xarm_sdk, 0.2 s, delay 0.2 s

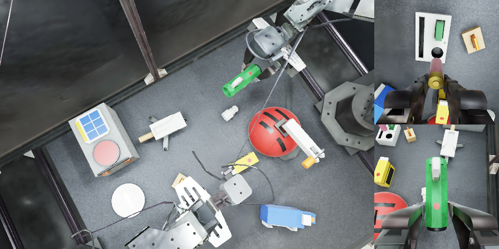R 245 -192 186, -7 61 -79, 99 12 1, 31. L 32 63 122, -5 -14 -99, 100 7 -6, 18. Camera 131 52 753, 15 -8 -99, -51 -86 0
right.set_servo_cartesian([245.0, -192.5, 185.7, 179.6, -37.7, 97.3])
right.set_gripper_position(498)
left.set_servo_cartesian([31.5, 62.9, 122.5, -176.5, 7.6, 94.7])
left.set_gripper_position(288)

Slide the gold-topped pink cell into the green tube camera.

right.set_servo_cartesian([244.8, -192.5, 185.8, 179.6, -37.7, 97.2])
right.set_gripper_position(0)
left.set_servo_cartesian([68.0, 51.1, 142.4, -159.0, 15.9, 96.6])
left.set_gripper_position(0)
